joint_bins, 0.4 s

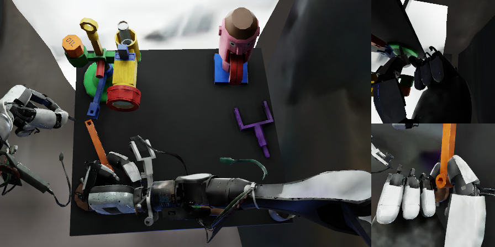R joints -35 -98 72 -51 22 -119, 388 165 50, 59 27 -76, 41 -91 -1, 14, tips 43 86 59, 44 47 64, 24 70 -1, 38 69 -17, 50 68 -32. L joints 37 -47 70 -123 -18 108, 493 260 77, 31 -82 -48, 70 54 -47, 14, tips 23 -87 74, 22 -45 75, 20 -72 15, 37 -71 4, 53 -69 -8. Camera 150 -3 854, 37 -2 -93, -3 -100 0

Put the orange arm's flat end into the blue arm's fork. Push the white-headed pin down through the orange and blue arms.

127 128 128 132 127 122 0 128 128 128 128 128 128 128 128 128 128 128 128 128 128 128 128 129 128 128 128 128 0 128 128 128 128 128 128 128 128 128 128 128 128 128 128 128
